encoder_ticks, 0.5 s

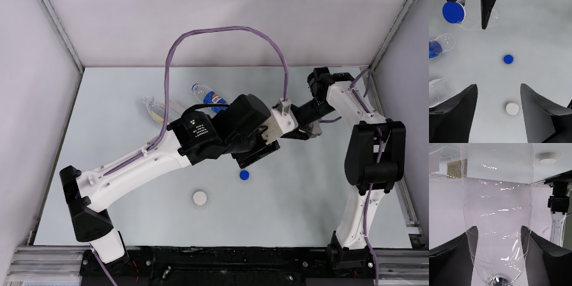R joints 6 114 92 -69 -46 83, 354 -124 170, -7 71 -70, -98 -19 -9, 52. L joints -63 97 106 -55 -9 12, 225 -59 293, 47 -54 -70, -87 -41 -27, 47. Camera -175 16 959, 52 2 -86, 1 -100 -2
2112,3343,3100,1259,1526,2988,52,1336,3155,3258,1425,1941,2187,47

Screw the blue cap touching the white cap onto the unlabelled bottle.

2091,3445,3096,1394,1317,3105,11,1411,3140,3209,1444,2009,1502,48
